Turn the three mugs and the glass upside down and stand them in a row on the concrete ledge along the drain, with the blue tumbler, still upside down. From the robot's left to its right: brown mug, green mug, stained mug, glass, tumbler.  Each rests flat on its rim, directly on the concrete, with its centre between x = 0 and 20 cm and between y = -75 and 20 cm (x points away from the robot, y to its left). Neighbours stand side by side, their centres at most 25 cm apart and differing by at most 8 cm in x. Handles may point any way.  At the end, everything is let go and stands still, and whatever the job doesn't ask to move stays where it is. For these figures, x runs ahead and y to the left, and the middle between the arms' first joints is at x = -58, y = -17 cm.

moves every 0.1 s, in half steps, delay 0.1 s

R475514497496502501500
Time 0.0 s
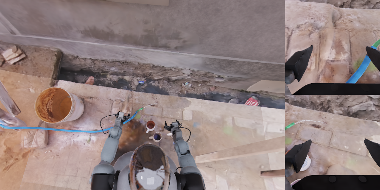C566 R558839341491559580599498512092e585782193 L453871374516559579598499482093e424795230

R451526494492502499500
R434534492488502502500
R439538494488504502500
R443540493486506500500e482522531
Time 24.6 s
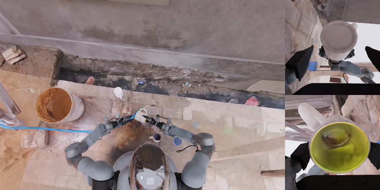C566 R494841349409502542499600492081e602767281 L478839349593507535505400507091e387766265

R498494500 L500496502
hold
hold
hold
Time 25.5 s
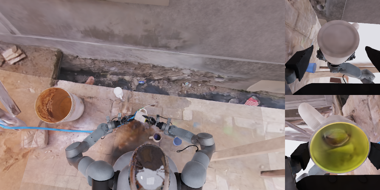C566 R494840349409501542498600492081e602767281 L484838350593507536505400507091e388767266

L526500511e511496527
L521504505
L517506504
L513506504
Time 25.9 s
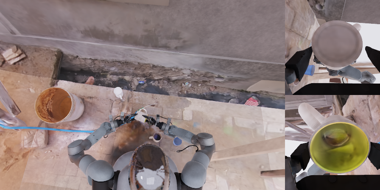C566 R494840349409501542498600492081e602767281 L489837352593506536504400507091e390767270

L513504504
L513504504e508496519
L511502505e507494521
L508504501498502500460
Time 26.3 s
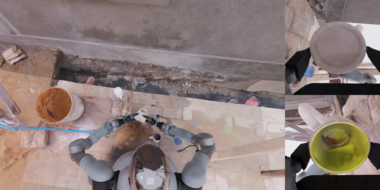C566 R494840349409501542498600492081e602767281 L492838353593506536504400507091e391767272

L504504499498502500460
L502502500500500498460
L502500500500500498460
L502498500500500500460
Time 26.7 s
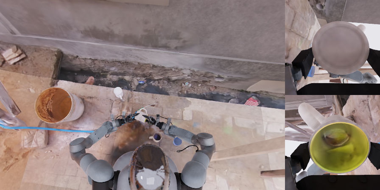C566 R494840349409501542498600492081e602767281 L492838354593507535504400507081e391767273

L504498499500500500460
L504498499
hold
hold
R502502500500500500514
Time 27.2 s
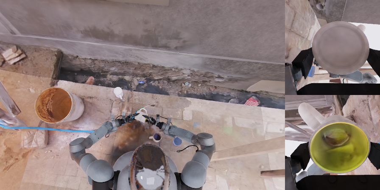C566 R494839349409501542498600492081e602767281 L492838353593507535505400507081e391767273

R502502500500500500513
R529502486500500500511 L483500510
R555504473500500500505 L462500521
R554508477 L461504523
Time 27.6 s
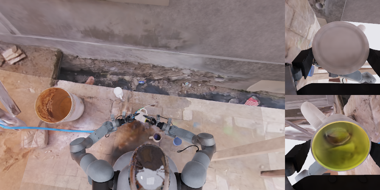C566 R497839347409500542497600493091e604766280 L491838354594506535504400508081e391767274

R547514472499500492500 L479508525505498509490e497482521
R552516465500500486500 L491512525508500517490e495478525
R558520464500502484500 L493506527508500517490
R554520465500502482500e546474464 L495506527508500519490
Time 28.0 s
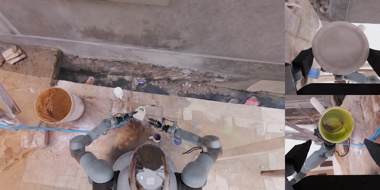C566 R508842341410506543504600493092e611762275 L488840359593512536512401504081e391764277

R552522461499500478500e547470460 L500510528509500521490
R551518469499502480500 L501504526508500519490
R548518468501500478500 L501504526511500521490
R550522461503500475500 L500508530511500523490
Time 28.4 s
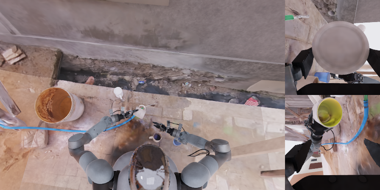C566 R518847334412520543519598493092e620755269 L488843364590524537527404498081e390761279

R547516470501502480500 L499504526508500517490
R544518466499500478500 L499504526510500519490
R550520463501500474500 L500510530511500525490
R541514473501502480500 L501504526508500519490
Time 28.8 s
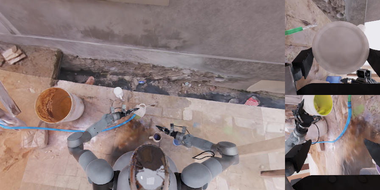C566 R528851327417535543536593494092e627748264 L488846370585536539542409492081e390759281

R541516471501500480500 L502502528510500519490
R548520466500500472500e525470462 L500512530513498527490
R541516475499502480500e520478467 L503504524508500517490
R535510473502502482500 L507500523508500517490
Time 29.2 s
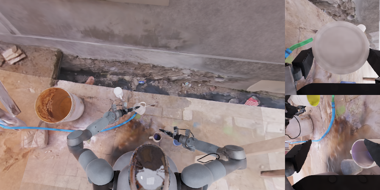C566 R538856321425549544552585495092e632742258 L488848376578546543556418486081e390757284

R546520468502500471500 L498512534514500529490
R555522461502502466500 L501510540516500530490
R552518463502502467500 L505508542514500529490
R544516462500500470500 L505512540514500530490
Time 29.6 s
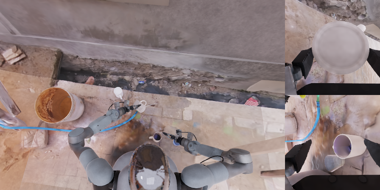C566 R548860314437563546569572496092e635736253 L488851382568557547571432480081e392755288

R548520464502500467500 L501512540516500530490
R544516468502502467500 L503510538514500530490
R542516466500502468500 L501514540514498530490
R536514469502500467500 L501512542516500530490
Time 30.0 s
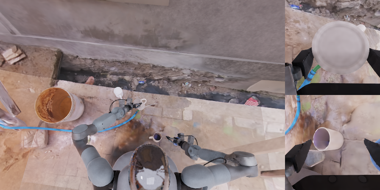C566 R558864308455576547585553496092e637732249 L489855390553566553584453474081e397755293

R535514471502500467500 L499516540514500530490
R533514472500502468500e501508490 L491516543514498532490e537512520
R533514472502502467500e499514492 L493514543516498532490e541516519
R529512474502502467500 L495516537514498530490
